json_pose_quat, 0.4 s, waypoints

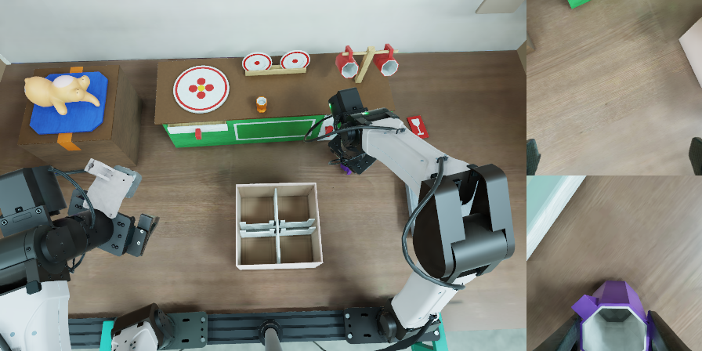R 385 -209 55, 19 -23 -95, -78 -63 0, 36. L 213 263 229, 45 -19 -87, -39 -92 0, 92. Camera 68 28 791, 35 -1 -94, -3 -100 0
{"right": {"position": [0.385, -0.209, 0.055], "rotation": [0.064, 0.891, -0.428, 0.137], "gripper": 0.036}, "left": {"position": [0.213, 0.263, 0.229], "rotation": [0.052, 0.948, -0.193, 0.248], "gripper": 0.092}}

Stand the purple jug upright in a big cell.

{"right": {"position": [0.380, -0.190, 0.137], "rotation": [0.033, 0.922, -0.351, 0.159], "gripper": 0.030}, "left": {"rotation": [0.049, 0.947, -0.195, 0.252], "gripper": 0.093}}
